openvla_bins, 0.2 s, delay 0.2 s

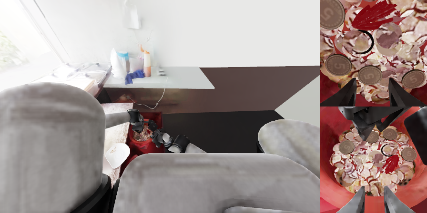R -53 194 630, -65 11 76, 57 -59 57, 20. L -153 178 705, -4 72 69, 0 69 -72, 34. Base. Camera 513, 0 -70 -71

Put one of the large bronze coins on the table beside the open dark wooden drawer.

128 128 128 128 128 128 57 129 127 128 128 129 128 96 128 128 128
